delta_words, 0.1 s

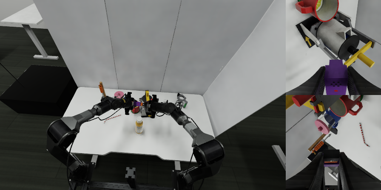R 48 697 484, -58 60 55, -7 63 -77, 19. L -33 708 504, 53 69 50, 10 -63 77, 27. Camera 938, 3 77 63, 100 -3 0

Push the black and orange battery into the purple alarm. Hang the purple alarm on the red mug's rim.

R left 7 down 2 away 3 tipaway 0 close 16 L close 16
